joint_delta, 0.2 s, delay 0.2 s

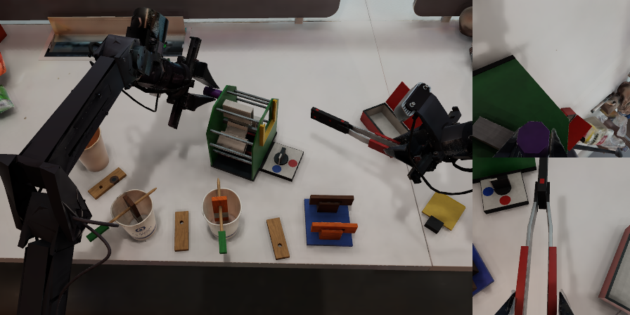R joints -7 103 81 -39 -39 -48, 439 -241 126, 42 58 -70, 79 -61 -3, 26. L joints -11 140 139 -53 29 -81, 570 97 128, 37 -59 -72, 74 -29 61, 18. Camera 8 8 711, 57 5 -82, 4 -100 -4

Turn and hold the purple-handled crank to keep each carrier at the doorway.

R468494510500602603487 L499506510490500499487
